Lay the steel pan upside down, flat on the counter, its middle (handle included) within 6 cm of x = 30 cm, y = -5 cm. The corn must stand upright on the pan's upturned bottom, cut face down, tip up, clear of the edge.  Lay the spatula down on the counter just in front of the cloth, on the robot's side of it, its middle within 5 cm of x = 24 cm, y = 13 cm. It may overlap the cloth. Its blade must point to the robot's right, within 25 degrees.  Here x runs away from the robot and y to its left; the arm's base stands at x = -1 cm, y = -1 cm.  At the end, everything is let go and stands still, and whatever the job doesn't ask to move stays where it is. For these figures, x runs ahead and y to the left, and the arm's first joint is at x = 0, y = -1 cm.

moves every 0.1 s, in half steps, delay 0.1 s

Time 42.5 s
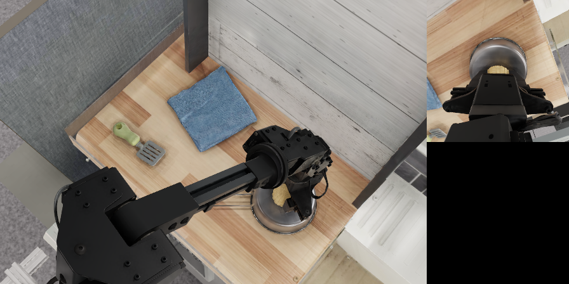C568 R526681303499600499468500595033

R500500500500500500524
R500500500500500500515
hold
hold
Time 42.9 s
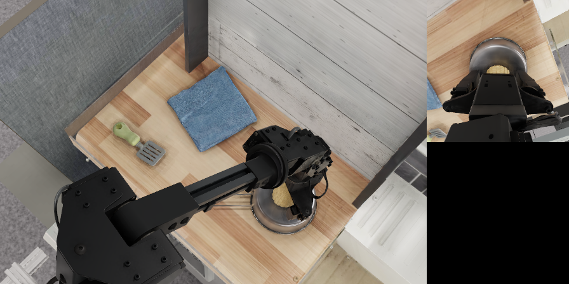C568 R526681303499600499468500595055

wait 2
R504466501501500498500
R508432500501500496500
R500422502
R500418506500500494500
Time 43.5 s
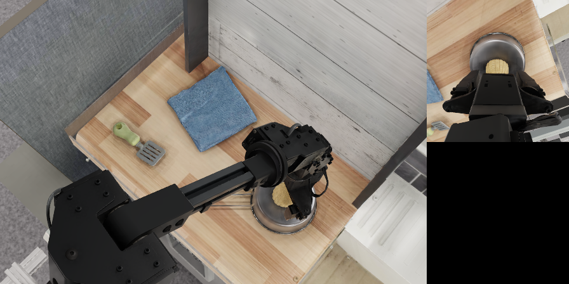C568 R525676302497600498467501595055

R473434509
R452442512498500499500
R461464510
R486484503
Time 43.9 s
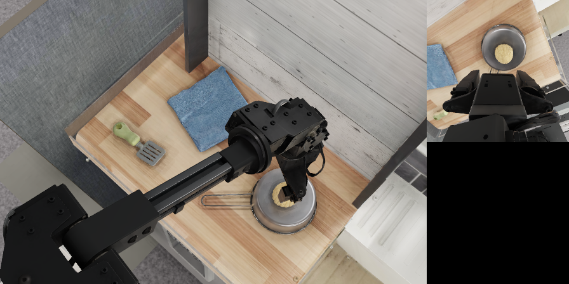C568 R520662306499600501467499594055

R500496498
R501498496
R499498496
R501496496
hold
